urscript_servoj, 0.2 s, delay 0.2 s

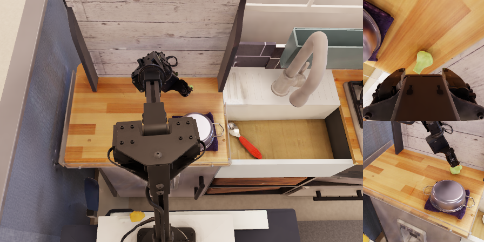R joints 5 21 13 -33 46 -103, 380 -34 201, 25 -38 -89, 79 62 -4, 49. Camera 0 -3 838, 40 -5 -91, -2 -100 5
servoj([0.0853, 0.3683, 0.2352, -0.5679, 0.8072, -1.8013])
rq_move(6)

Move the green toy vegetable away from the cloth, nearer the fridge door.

servoj([0.0266, 0.3975, 0.2107, -0.4874, 0.7575, -1.9315])
rq_move(0)
